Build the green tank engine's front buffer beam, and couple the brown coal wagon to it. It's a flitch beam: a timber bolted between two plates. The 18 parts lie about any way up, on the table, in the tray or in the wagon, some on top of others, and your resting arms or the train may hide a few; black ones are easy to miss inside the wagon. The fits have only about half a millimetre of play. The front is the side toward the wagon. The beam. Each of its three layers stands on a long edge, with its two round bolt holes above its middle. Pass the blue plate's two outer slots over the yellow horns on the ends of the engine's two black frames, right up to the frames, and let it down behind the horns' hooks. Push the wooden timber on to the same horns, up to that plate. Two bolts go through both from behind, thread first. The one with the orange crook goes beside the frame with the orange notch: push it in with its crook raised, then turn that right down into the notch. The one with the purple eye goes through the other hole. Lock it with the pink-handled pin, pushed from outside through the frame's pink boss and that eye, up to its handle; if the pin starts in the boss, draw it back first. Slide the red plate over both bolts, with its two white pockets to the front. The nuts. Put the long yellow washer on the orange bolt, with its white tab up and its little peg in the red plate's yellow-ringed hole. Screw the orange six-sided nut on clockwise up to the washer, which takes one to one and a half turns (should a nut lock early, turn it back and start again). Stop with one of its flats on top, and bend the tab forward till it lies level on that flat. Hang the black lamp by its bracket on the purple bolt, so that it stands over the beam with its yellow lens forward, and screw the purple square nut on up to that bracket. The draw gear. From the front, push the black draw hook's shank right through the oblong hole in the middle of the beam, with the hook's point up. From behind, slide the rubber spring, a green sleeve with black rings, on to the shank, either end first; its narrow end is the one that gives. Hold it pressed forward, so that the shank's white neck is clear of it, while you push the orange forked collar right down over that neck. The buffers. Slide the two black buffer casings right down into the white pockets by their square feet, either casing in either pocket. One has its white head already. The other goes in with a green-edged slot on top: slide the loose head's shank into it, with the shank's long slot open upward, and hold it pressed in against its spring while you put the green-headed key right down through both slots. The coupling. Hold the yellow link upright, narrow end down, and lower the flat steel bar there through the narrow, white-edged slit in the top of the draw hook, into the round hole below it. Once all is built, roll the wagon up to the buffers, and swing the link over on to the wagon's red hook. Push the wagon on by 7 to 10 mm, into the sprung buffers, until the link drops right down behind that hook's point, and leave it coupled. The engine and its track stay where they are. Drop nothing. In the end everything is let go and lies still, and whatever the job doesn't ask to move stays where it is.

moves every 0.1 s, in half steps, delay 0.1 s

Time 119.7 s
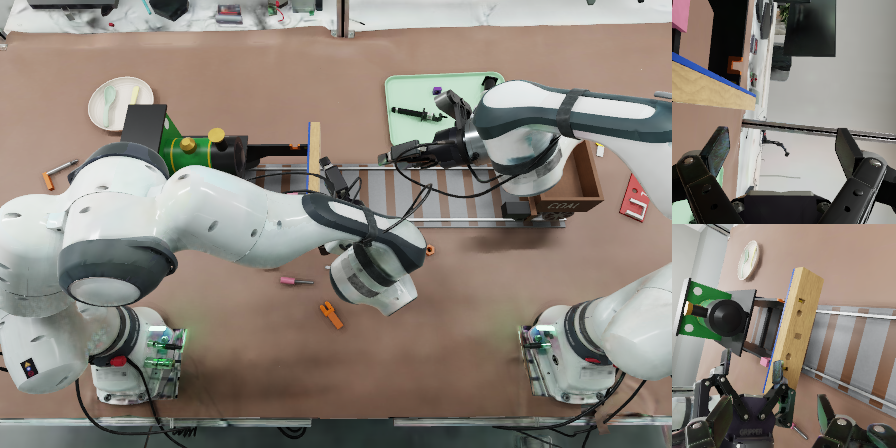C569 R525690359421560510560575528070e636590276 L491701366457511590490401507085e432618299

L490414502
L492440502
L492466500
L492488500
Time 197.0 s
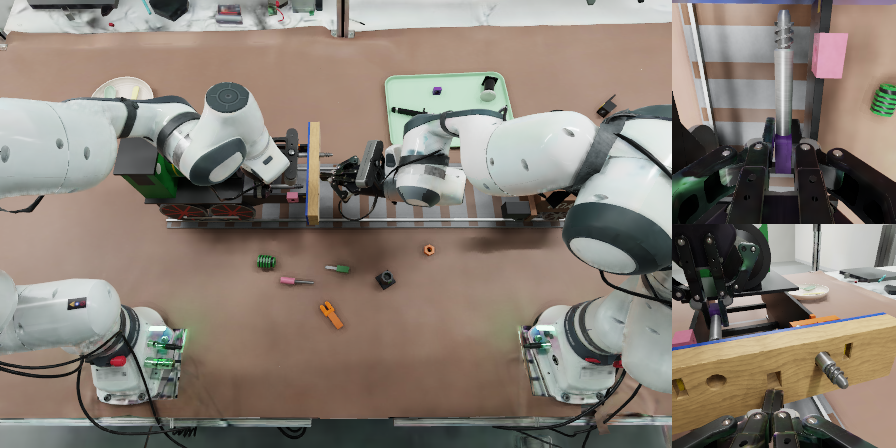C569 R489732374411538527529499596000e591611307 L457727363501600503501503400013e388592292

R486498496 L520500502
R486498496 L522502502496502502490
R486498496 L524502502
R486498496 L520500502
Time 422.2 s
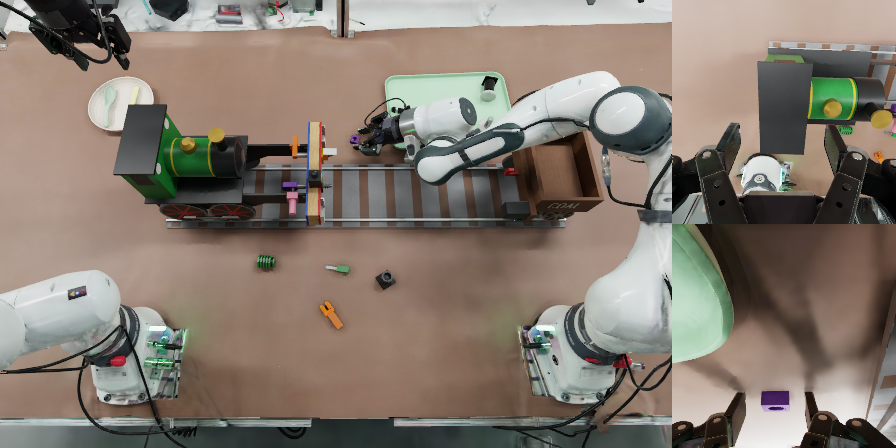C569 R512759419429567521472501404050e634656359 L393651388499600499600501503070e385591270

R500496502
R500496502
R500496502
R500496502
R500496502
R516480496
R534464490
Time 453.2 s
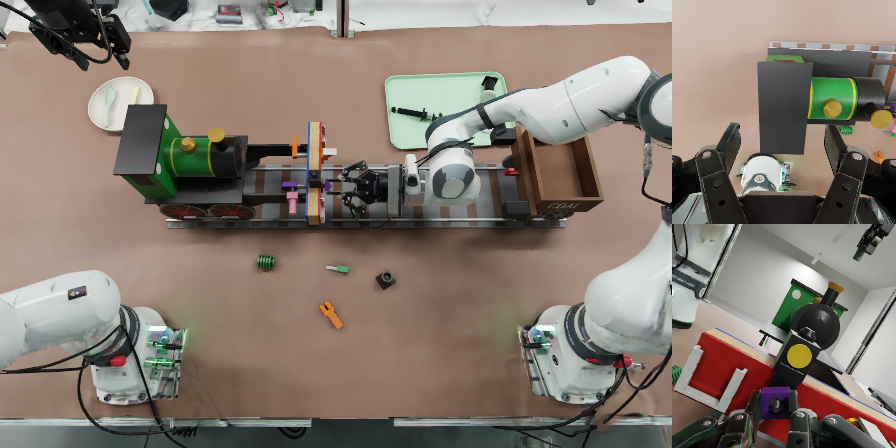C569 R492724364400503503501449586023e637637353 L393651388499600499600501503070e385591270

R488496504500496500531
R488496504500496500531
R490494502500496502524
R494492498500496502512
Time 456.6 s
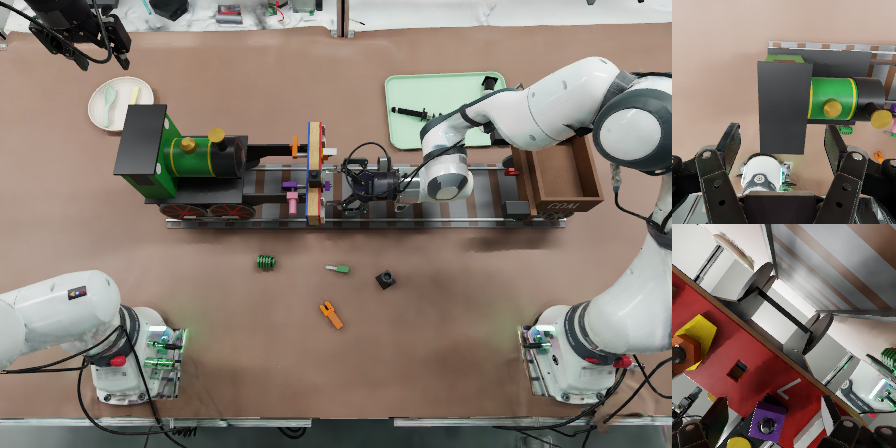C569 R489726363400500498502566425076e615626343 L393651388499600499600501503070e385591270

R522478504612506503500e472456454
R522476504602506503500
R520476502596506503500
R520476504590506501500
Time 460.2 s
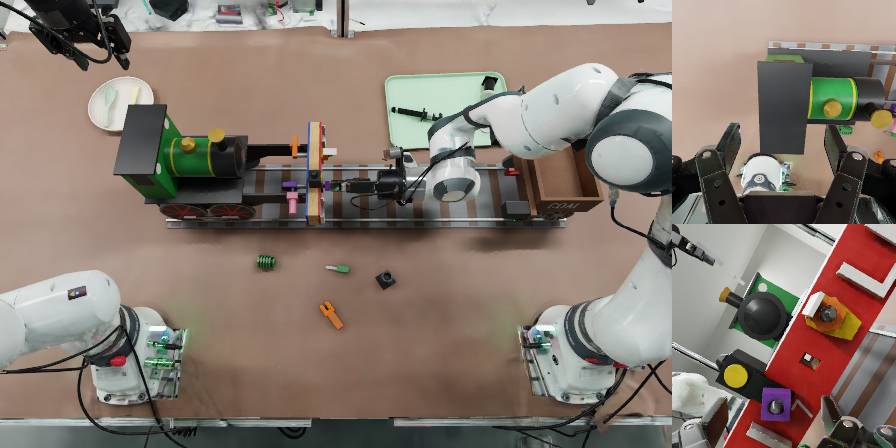C569 R492724363400500499500586551076e608618333 L393651388499600499600501503070e385591270

R498502502498500500460
R498502502498500500460
R498502502498500500464
R498502502498500500475
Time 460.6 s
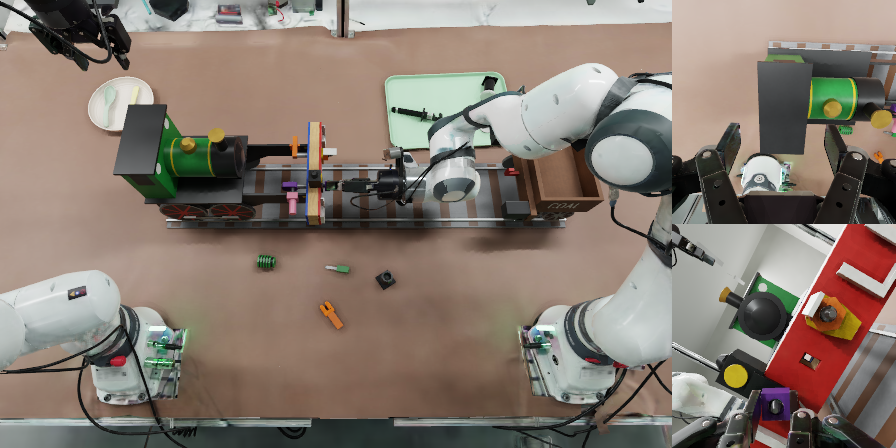C569 R492724363400500499500586551025e608618333 L393651388499600499600501503070e385591270

R498502502498500500477
R498502502498500500477
R498502502498500500477
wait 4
R496500504462502502490
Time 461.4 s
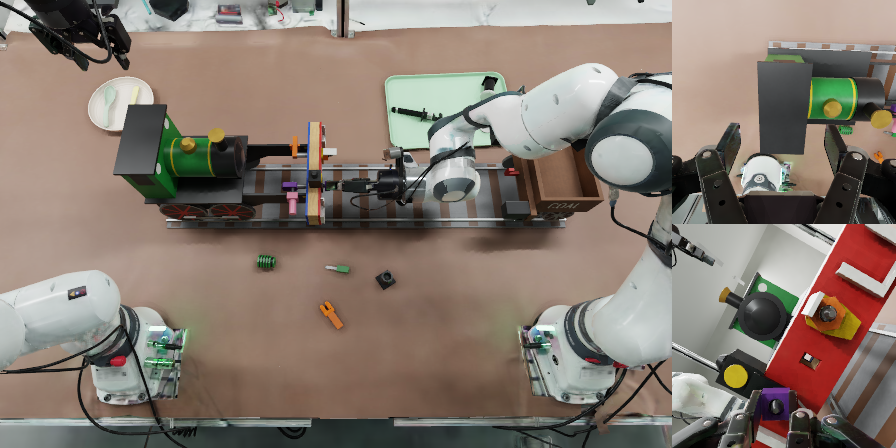C569 R492724363400500499500586551023e608618333 L393651388499600499600501503070e385591270

R494500504426504501490
R492500506398504501490
R492502506386502501490
R492502506382502501490
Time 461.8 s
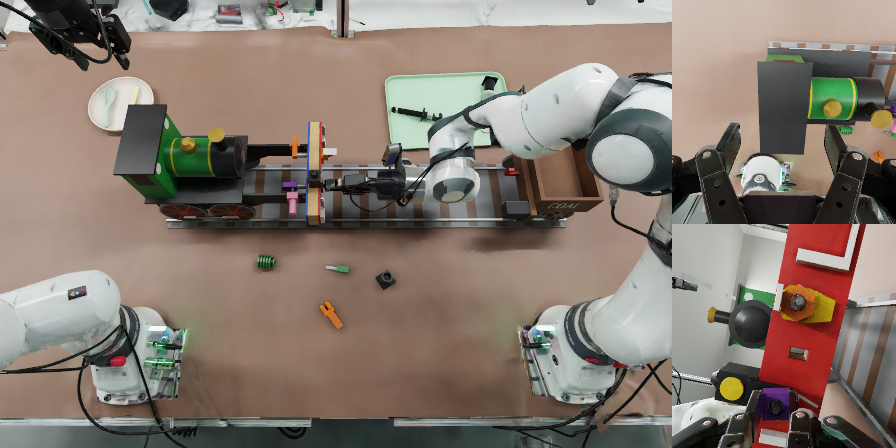C569 R492724363400500500500599516023e609618334 L393651388499600499600501503070e385591270

R492502506380500501490
R492502506378500501490
R492504506378498501490e514514520
R492504504378498501490e514514520
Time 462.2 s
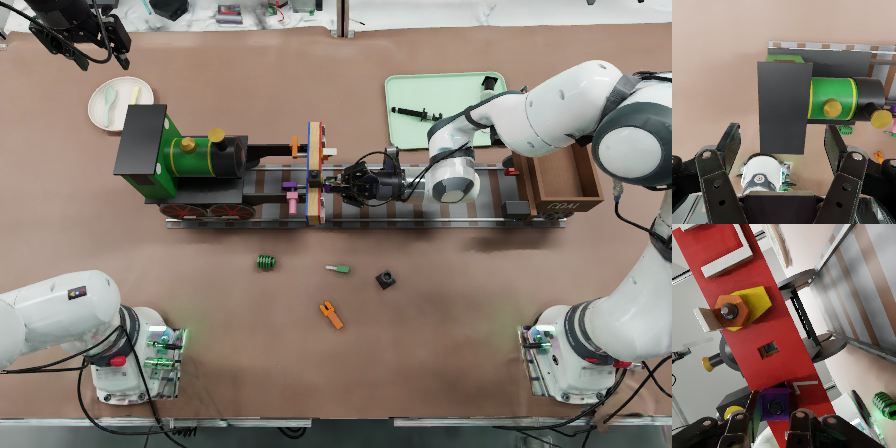C569 R492723363400500502499589454023e611619336 L393651388499600499600501503070e385591270

R492504504380496501490
R492504504380496501490
R492504504380496501490
R492504502380496501490
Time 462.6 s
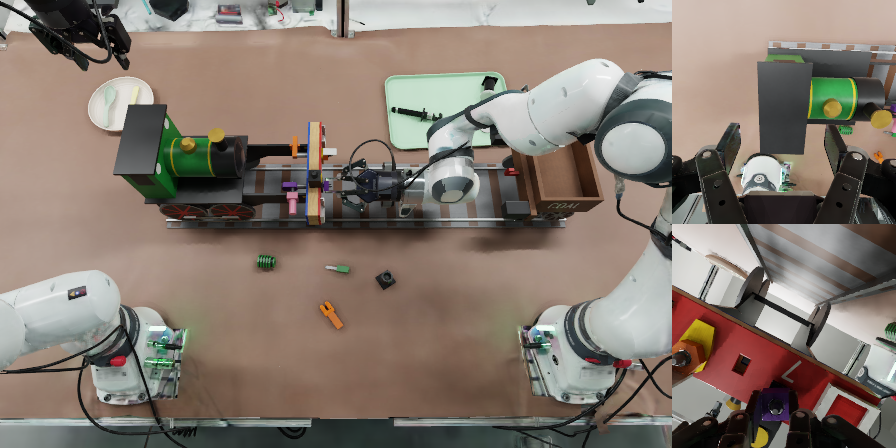C569 R492723363400501502499542409023e612620337 L393651388499600499600501503070e385591270

R492504502380496501490
R492504502380496501490
R492504502380496501490
R492504500380496501490
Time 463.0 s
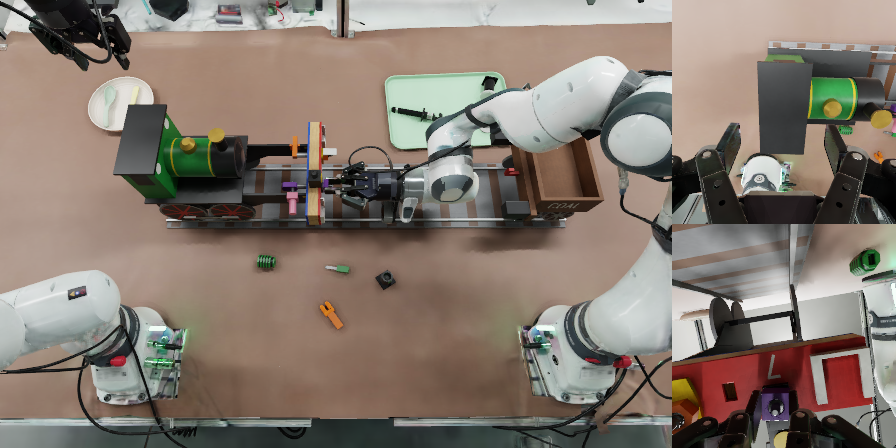C569 R491723364400501501499479402023e615621339 L393651388499600499600501503070e385591270

R492502500380496503490e518522524
R492502500380496503490e518522522
R492502500380496503490
R492500500380496501490
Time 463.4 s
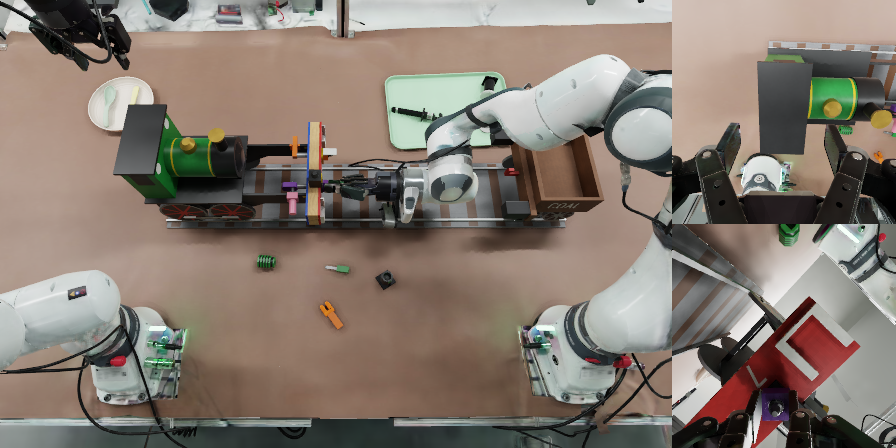C569 R491723364400500501499425434023e618623341 L393651388499600499600501503070e385591270

R492500500380496501490
R492500500382496503490
R490498500384496503490
R490498502392496503490
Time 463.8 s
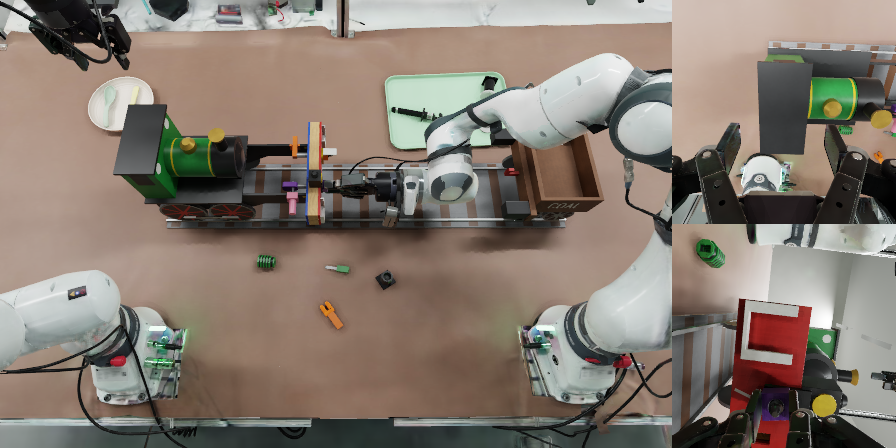C569 R491723364400501501499400492023e620624343 L393651388499600499600501503070e385591270

R490498502398496503490
R490498502408496503490
R490496502414496503490e518522518
R490496504422496503490e516520516
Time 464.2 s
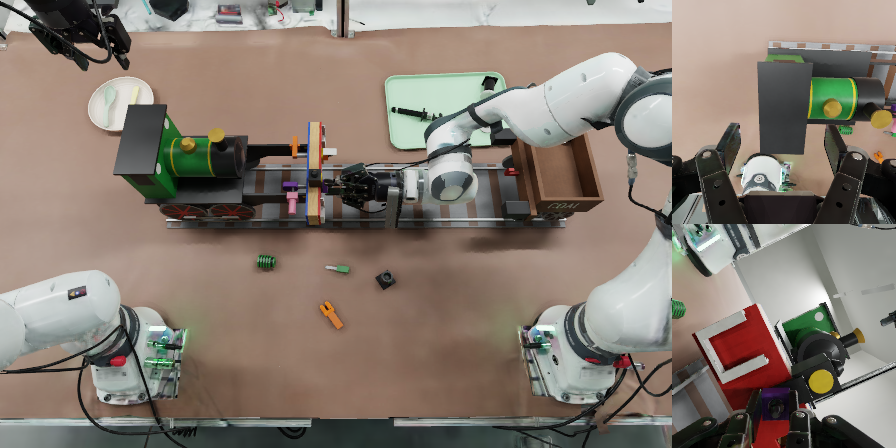C569 R491724364400500500500410544023e623626346 L393651388499600499600501503070e385591270

R490496504428496501490
R488496504432496501490
R488496504434498501490
R488496504456498502490
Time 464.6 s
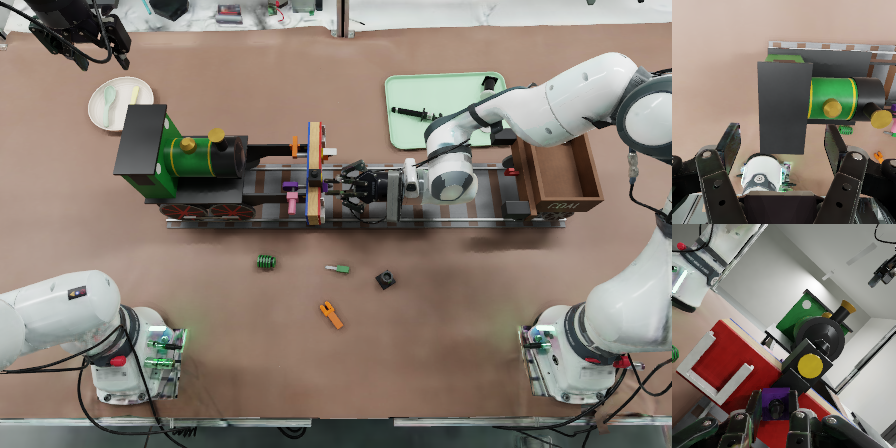C569 R491724364400500500501431572023e624627346 L393651388499600499600501503070e385591270

R488496504476498502490
R488496504490498502490
R488496504496498502490
R490496504
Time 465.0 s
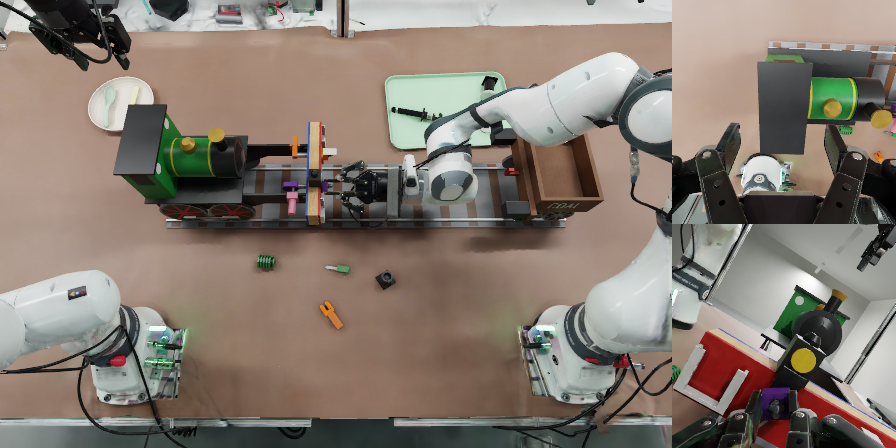C569 R491724364400500501501445584023e625628347 L393651388499600499600501503070e385591270

R490496504
R488496504
R488496504
R490496504498498502531
R488496504498498502531
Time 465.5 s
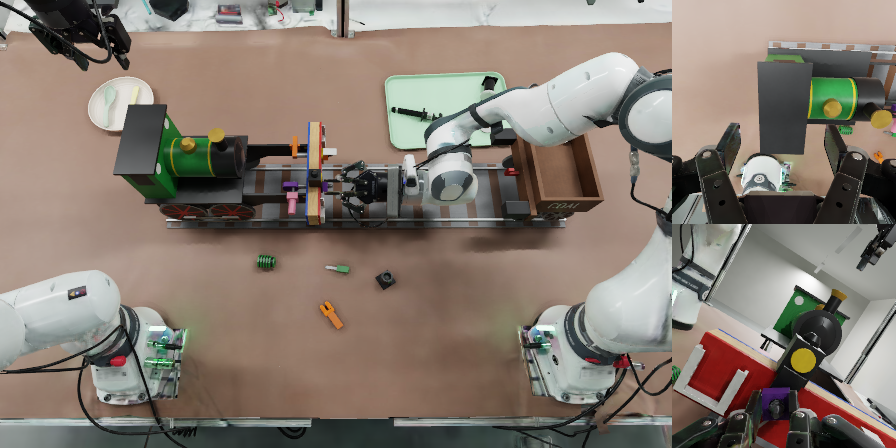C569 R491724364400500501501446584023e625628347 L393651388499600499600501503070e385591270

R488496504500498502531
R490496504500498502524
R492496504500498502513
R494494504
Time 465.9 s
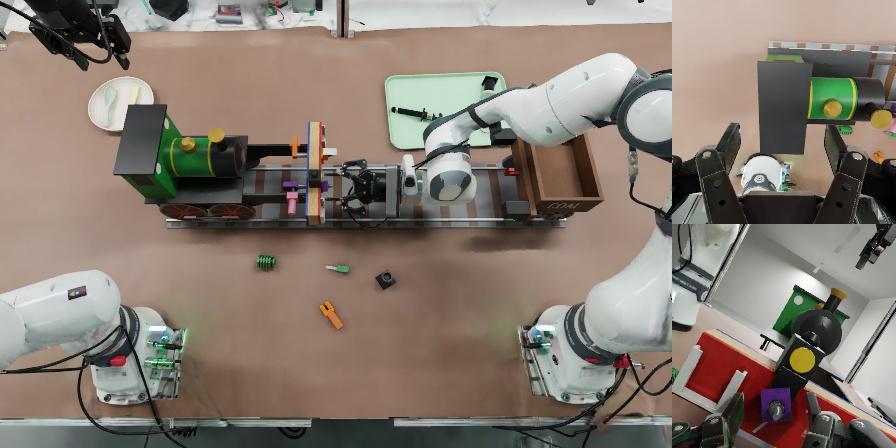C569 R490724364400499501501447585053e625629348 L393651388499600499600501503070e385591270

R496494502
R496492502
R496492502
R496492502
R496492502
R498492502
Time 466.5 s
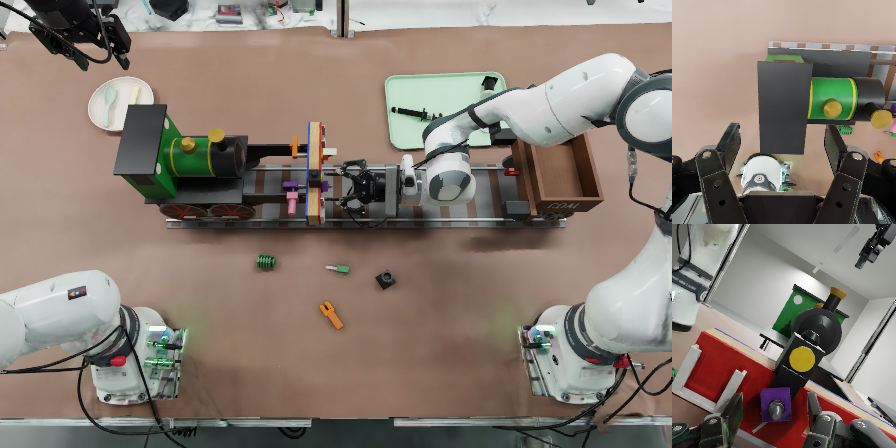C569 R490724364400499501501447585054e625629348 L393651388499600499600501503070e385591270

R500494502
R506500502540498500522
R510504500580498499522
R510506500614500499522
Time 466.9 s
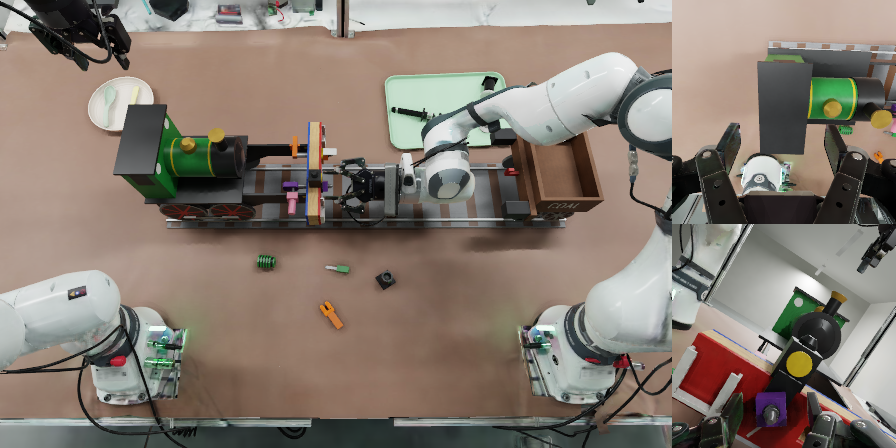C569 R489723364400499500501440580060e626629348 L393651388499600499600501503070e385591270

R510506496628500499510
R506500494634500499500
R504496492636498499500
R502490494638500499500
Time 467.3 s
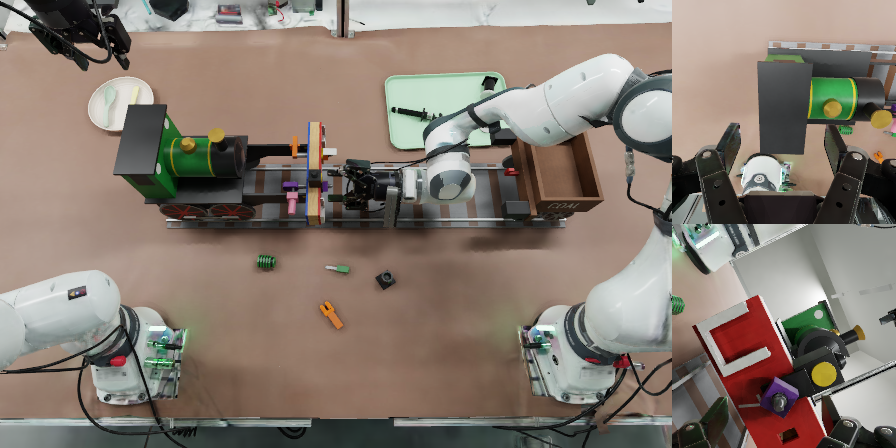C569 R491725365400499501501405531076e624630348 L393651388499600499600501503070e385591270

R502486496638500497500e446450452
R502482498640500497500e446448450
R502480500640502497500
R500476500640502499500
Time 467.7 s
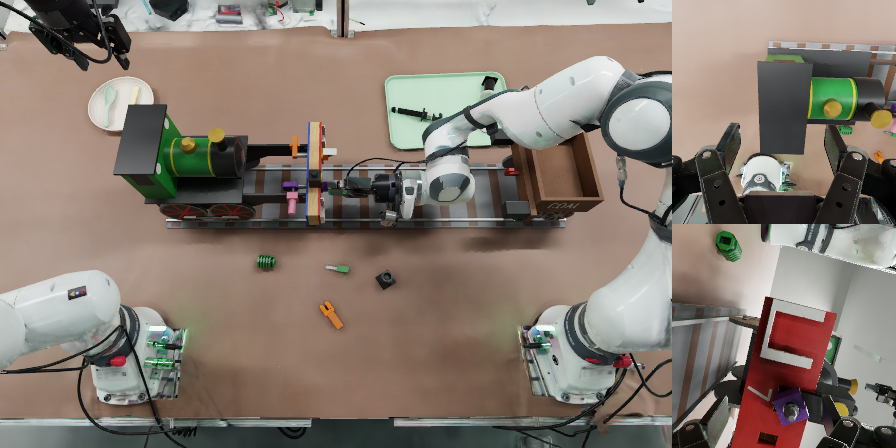C569 R491727364400499499501407464076e620628346 L393651388499600499600501503070e385591270

R502476502640502499500
R504478502638502501500
R506480502638504501500
R506480502638504501500
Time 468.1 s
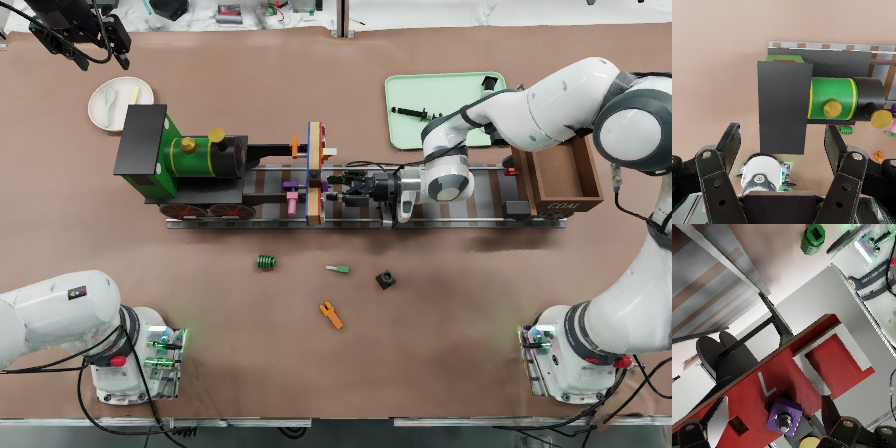C569 R490726363400500498502451413076e615625342 L393651388499600499600501503070e385591270

R506480502638504501500
R508480500640504501500
R508478502640504501500e464460450
R508476500640504501500e464460448
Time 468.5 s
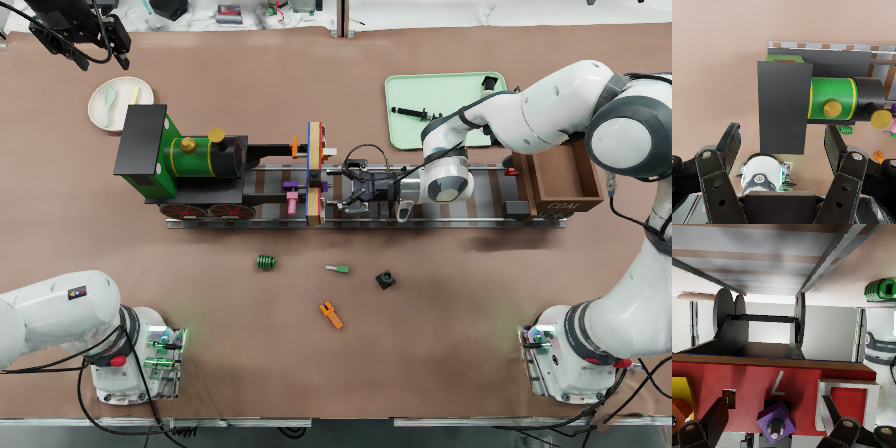C569 R490727363400500499501509400076e612624340 L393651388499600499600501503070e385591270

R508474500638502501500
R508472498634502501500
R510470500628504501500
R512470502618504503500
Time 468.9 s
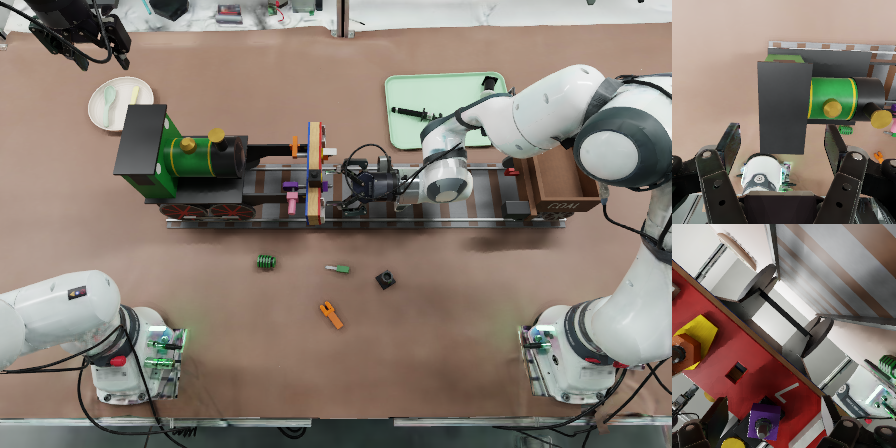C569 R489727363400500498501575434076e607622337 L393651388499600499600501503070e385591270

R512472500612504503500
R514474498602504503500
R514474498596504503500
R514472498590504503500
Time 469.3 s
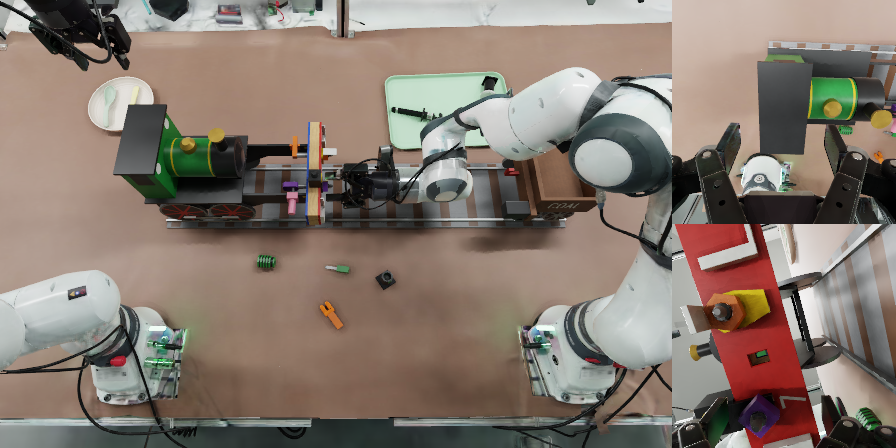C569 R489727363400500498501598482076e605622335 L393651388499600499600501503070e385591270

R514470500586504503500
R512470500580504503500
R512470500576506503500
R512470498574506503500
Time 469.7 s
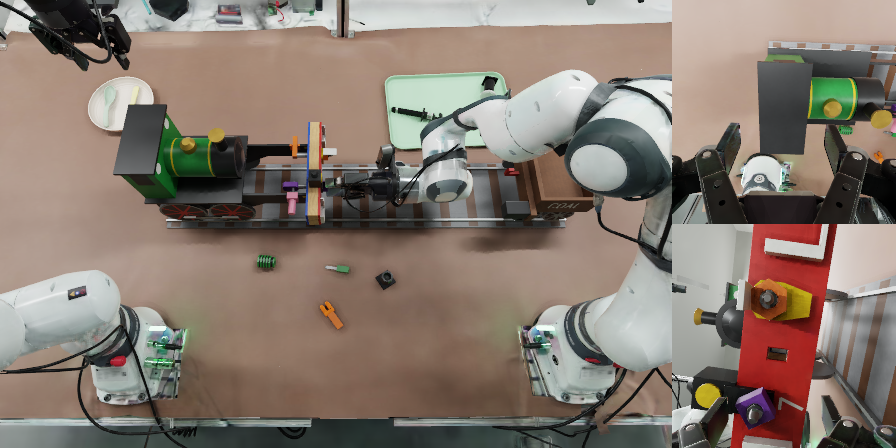C569 R489728364400500498500598521076e603621333 L393651388499600499600501503070e385591270

R514470498572504503500
R514470498552504502500
R514468500534504502500
R514468502520504504500
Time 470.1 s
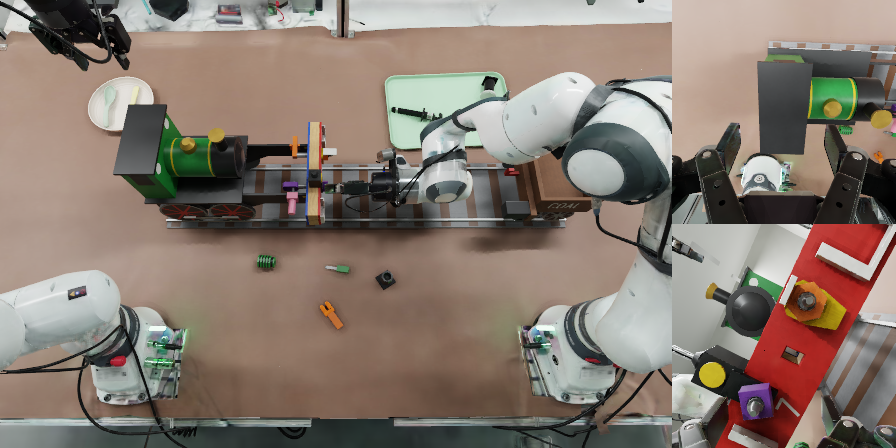C569 R489728363400501498500588548076e602621332 L393651388499600499600501503070e385591270

R514468500514506504500
R514470500512506502500
R514472500510506502500
R514472500510504502500
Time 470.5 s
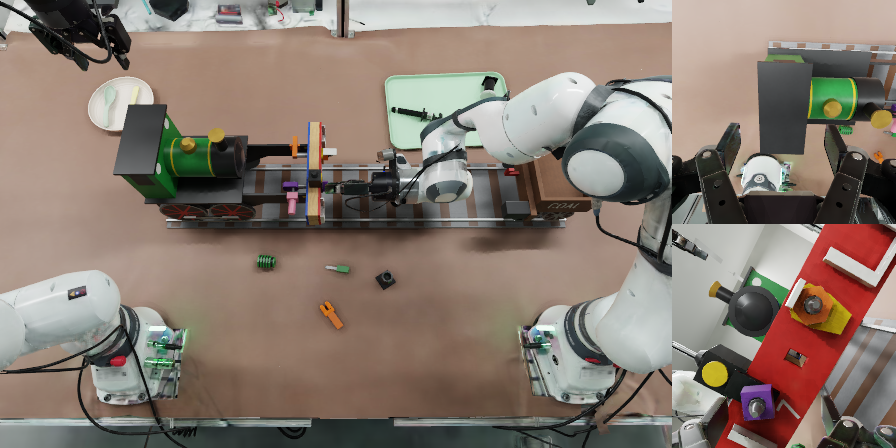C569 R489728363400501498499586551076e602621332 L393651388499600499600501503070e385591270

R514472500510504502500
R514472500510504502500
R514472500510504502500
R514470498510504502500
R512474498508504502500
R508478496506502502500
